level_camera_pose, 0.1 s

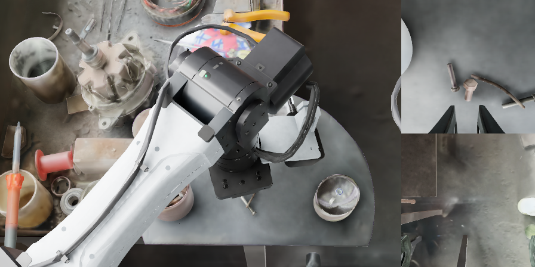R 278 599 265, 1 89 47, 100 1 -5, 98. L -29 674 252, 0 100 9, 20 9 -97, 19. Camera 905, -10 91 41, 99 11 0
R569650316501589547600501495098 L493669313500600509520509403019

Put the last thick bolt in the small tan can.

R569650316501588547600501495098 L493669313500600508520508402020
